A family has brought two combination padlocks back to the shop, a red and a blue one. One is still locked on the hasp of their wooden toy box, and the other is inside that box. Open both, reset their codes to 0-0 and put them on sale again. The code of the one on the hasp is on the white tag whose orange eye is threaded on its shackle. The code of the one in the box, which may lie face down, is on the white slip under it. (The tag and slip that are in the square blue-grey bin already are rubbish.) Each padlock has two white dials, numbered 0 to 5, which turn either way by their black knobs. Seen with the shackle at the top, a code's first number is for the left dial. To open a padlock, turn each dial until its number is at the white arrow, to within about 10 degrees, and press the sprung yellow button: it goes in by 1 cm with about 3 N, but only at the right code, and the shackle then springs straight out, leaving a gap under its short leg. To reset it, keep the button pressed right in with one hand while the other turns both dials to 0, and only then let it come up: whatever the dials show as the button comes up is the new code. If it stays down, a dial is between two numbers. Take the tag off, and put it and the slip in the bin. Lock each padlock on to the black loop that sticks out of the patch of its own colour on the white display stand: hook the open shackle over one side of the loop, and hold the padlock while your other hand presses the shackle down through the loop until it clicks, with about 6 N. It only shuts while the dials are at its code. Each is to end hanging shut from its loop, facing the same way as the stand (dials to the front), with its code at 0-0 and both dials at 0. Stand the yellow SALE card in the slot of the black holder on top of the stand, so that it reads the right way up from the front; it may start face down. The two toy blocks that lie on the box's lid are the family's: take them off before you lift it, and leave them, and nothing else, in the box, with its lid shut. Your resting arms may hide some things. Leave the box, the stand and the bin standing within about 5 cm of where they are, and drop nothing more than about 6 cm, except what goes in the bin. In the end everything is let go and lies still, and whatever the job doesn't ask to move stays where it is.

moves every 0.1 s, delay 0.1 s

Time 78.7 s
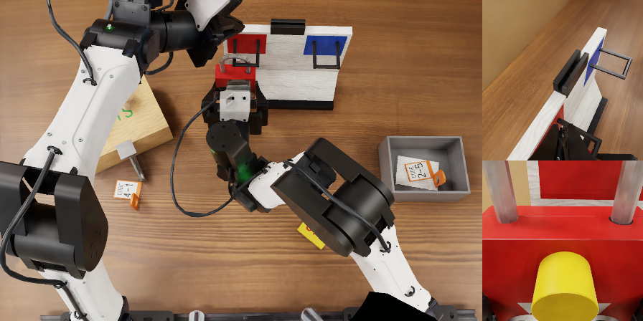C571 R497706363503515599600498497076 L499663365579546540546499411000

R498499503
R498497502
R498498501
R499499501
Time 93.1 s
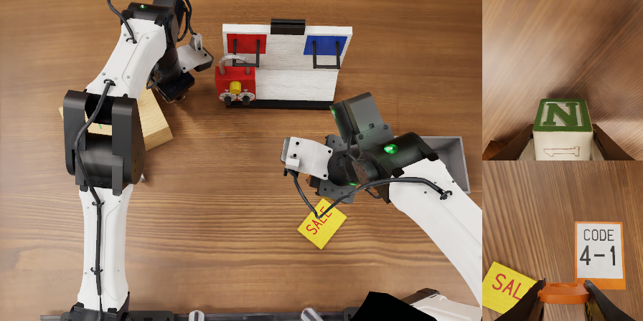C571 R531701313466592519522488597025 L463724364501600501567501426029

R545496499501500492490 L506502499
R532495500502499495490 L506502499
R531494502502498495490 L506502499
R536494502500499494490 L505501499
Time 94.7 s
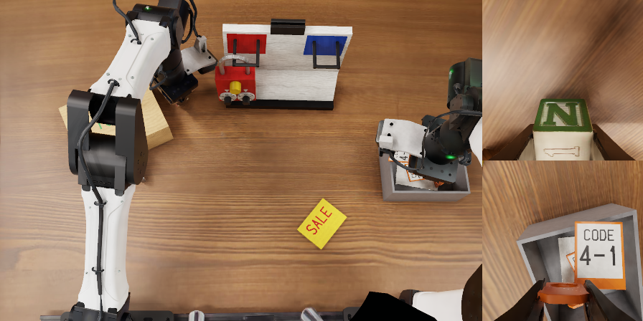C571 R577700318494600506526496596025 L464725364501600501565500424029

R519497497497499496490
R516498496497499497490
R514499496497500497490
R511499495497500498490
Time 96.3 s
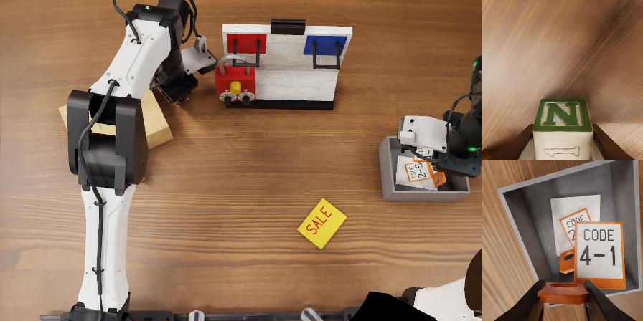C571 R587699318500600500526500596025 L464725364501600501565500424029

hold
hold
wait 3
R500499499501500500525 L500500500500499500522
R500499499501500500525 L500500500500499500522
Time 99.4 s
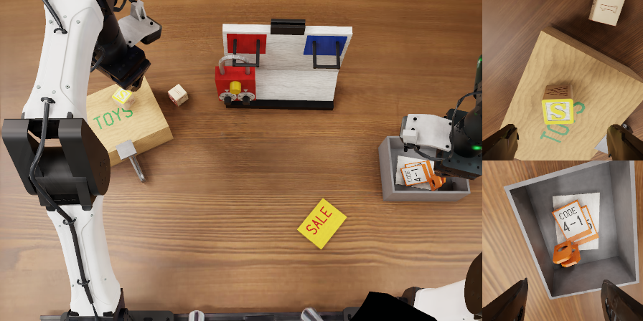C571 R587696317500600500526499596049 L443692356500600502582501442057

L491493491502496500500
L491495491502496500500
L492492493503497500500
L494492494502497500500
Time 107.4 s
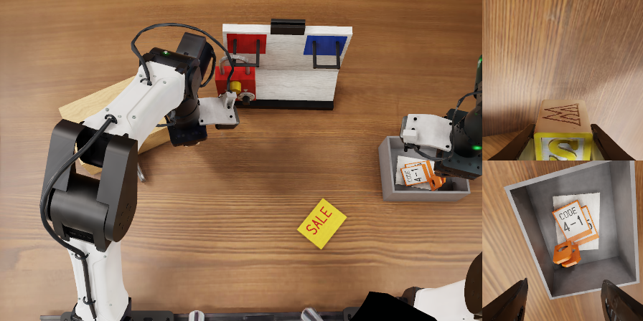C571 R587696317500600500526500596049 L473719338501600501524500403030

L503510497
L503509497
L503508496
L503508496
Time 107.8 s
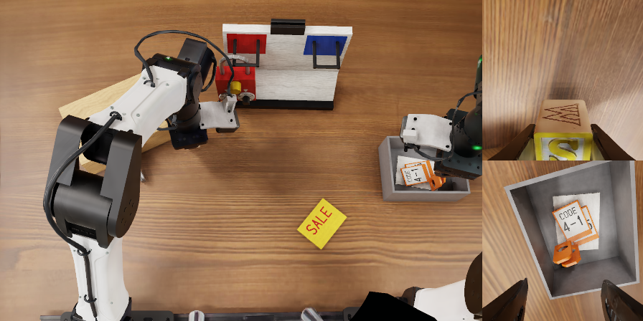C571 R587696317500600500526500596049 L473723338501600501524501403030

L503508497
L503506497
L502503496
L502501496
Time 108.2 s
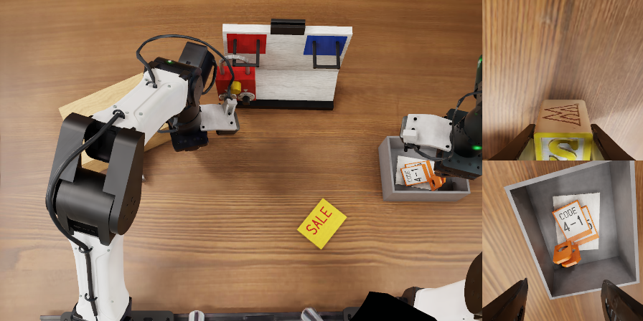C571 R587696317500600500526500596049 L473725338500600501524501403030

L502501496
L502501496
L503501496
L502501496
L502501496
L502501496
L502501496
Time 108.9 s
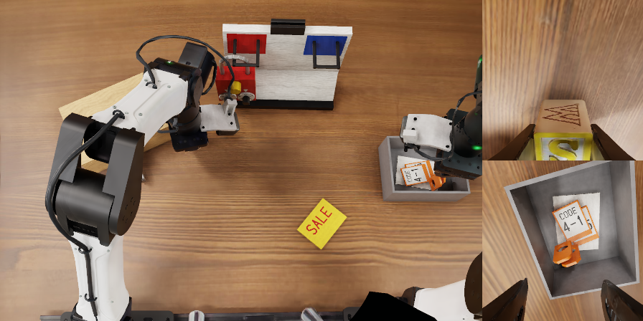C571 R587696317500600500526500596049 L473725338501600501523501403030

L502501496
L502501496
L502501496
L502501496
L502501496500501500522
L502501496500501500522
L502499497500501500513
L502496502
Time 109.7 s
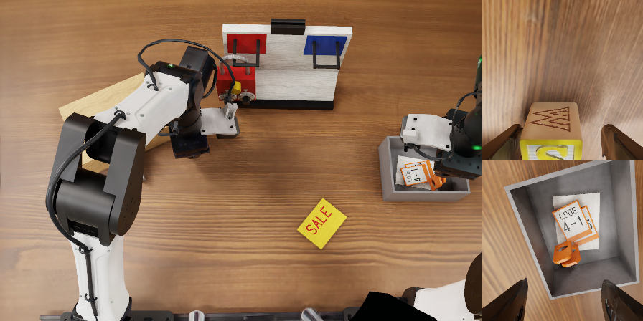C571 R587696317500600500526500596049 L473726336500600500523500403050

L502496503
L501496503
L503481507503500498500
L504466511506500498500
L504451512507500498500
L504439513508500497500
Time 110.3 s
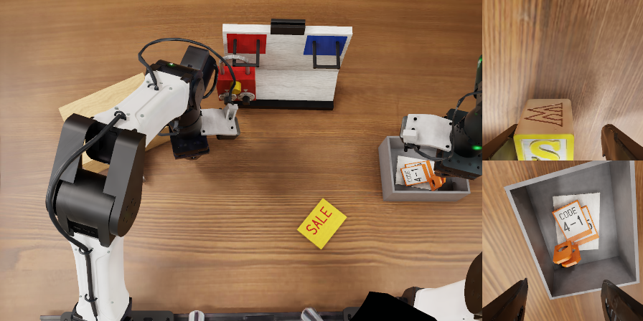C571 R587696317500600500526500596049 L473722336500600499522499403050

L499444507509498498505
L495454500509496500505
L487466492511492502500
L481475487514488504500
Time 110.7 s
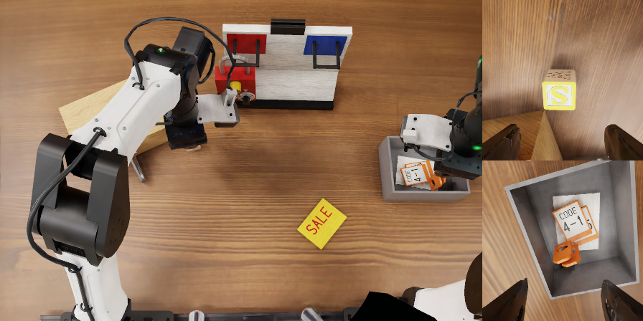C571 R587696317500600500526500596049 L473708336501600507523506403054

L476481483516485505500
L474484482517483506500
L473485482518481505500
L472486482518480504500
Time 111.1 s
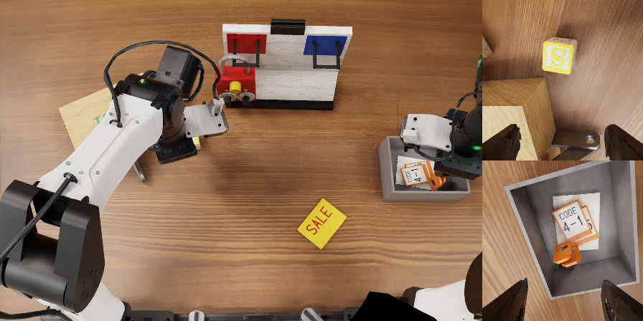C571 R587696317500600500526500596049 L466703329495597524535525410054

L472487482518480503500
L472487482518480503500
L472488482518480502500
L472488483519479502500
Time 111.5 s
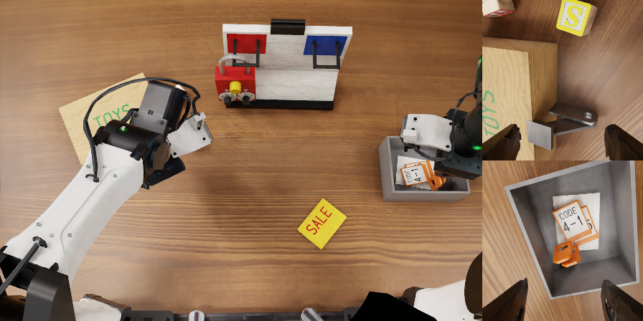C571 R587696317500600500526500596049 L459700323487590541548542423054

L472488484519479501500
L473488484519480500500
L477490487515483500500
L482492490511486500500
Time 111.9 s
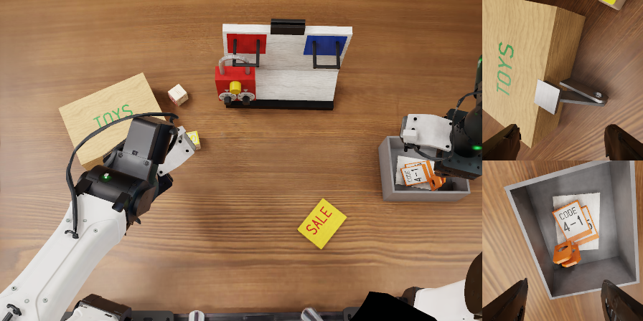C571 R587696317500600500526500596049 L452698317479581555559555441054

L488498496509483495500
L492502498508479490500
L495502499512464477500
L496501499516451466500
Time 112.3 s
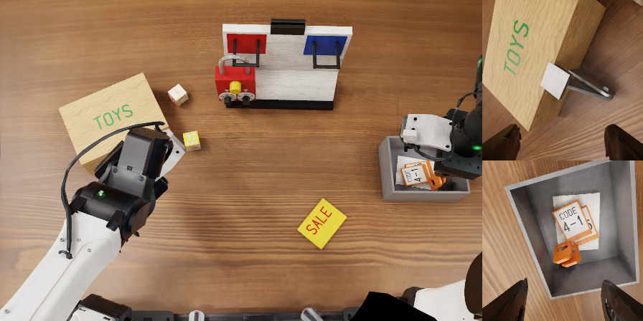C571 R587696317500600500526500596049 L450698316476579557572554457054

L496499500519443461500
L496499500519441459500
L496499500519443460500
L497499500518445461500
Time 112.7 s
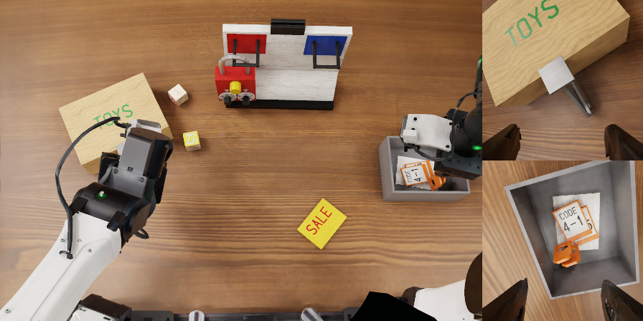C571 R587696317500600500526500596049 L450698316475578557597524510054

L495505502512460473500
L494509503506474484500
L493513503501485493500
L493514502499491497500
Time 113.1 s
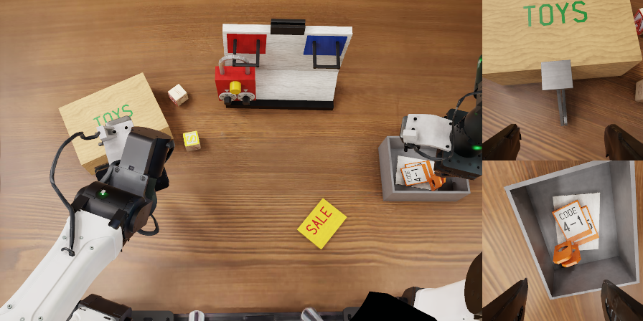C571 R587696317500600500526500596049 L450700318474578556591501540054

L493511503499494498500
L491510503499495499500
L492509502499496499500
L493504500500496499500
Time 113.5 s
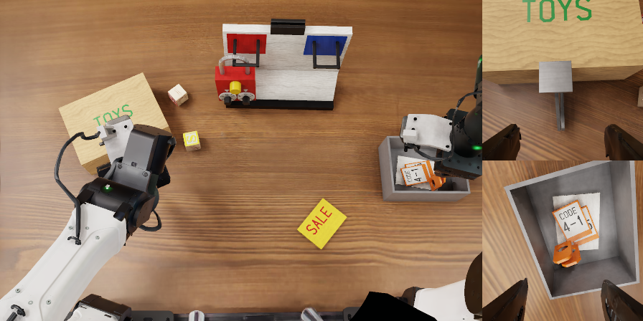C571 R587696317500600500526500596049 L450702319474579556591500542054

L494499500502497499500
L494498500502497499500
L494499500501497499500
L494498500501497499500
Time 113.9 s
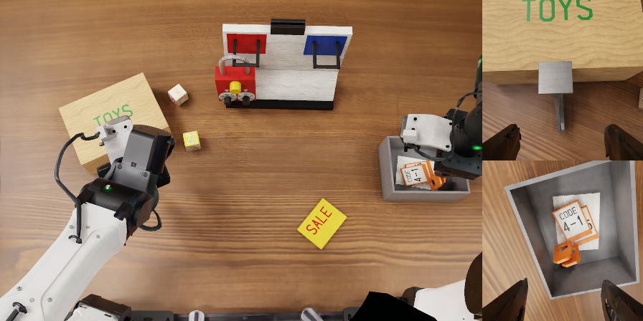C571 R587696317500600500526500596049 L450702319474578556591500542054

L494498500501497499500
L494498500501497499500
L494499500501497499500
L496499500
L497499499
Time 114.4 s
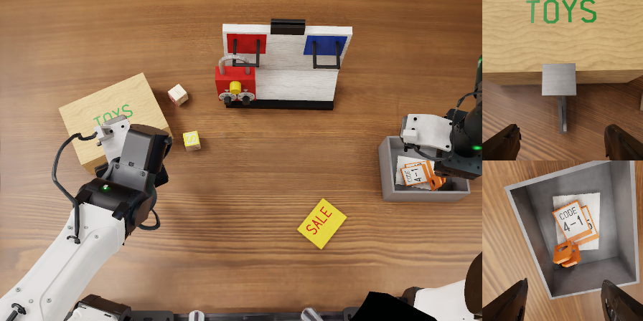C571 R587696317500600500526500596049 L449702319473578556590499544054

hold
hold
hold
hold
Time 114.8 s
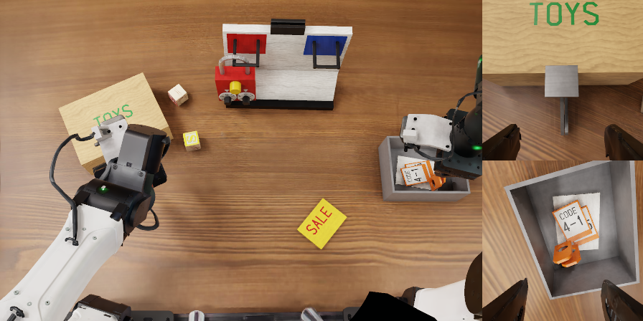C571 R587696317500600500526500596049 L448701319473578556590499544054

L498506503
L497511507
L495518510
L495523510497501502500
L496520506496502502500
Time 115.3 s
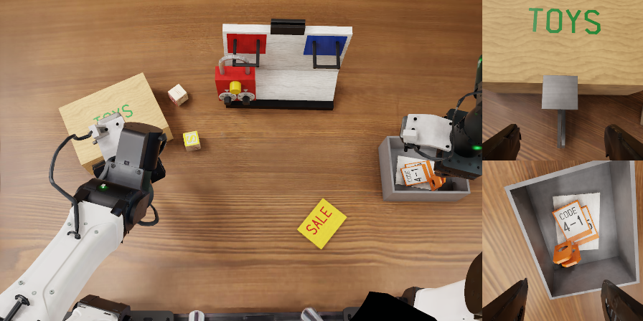C571 R587696317500600500526500596049 L447705323473577558588496547054

L497517505497502502500
L498514506498502502500
L498514505497502502500
L497514503496502502500
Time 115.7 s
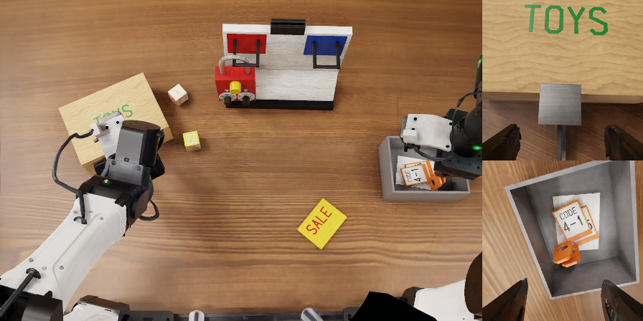C571 R587696317500600500526500596049 L446709325473577558588496547054

L498512503497502502500
L498512503497503502500
L498512503497503502500
L498512503497503502500
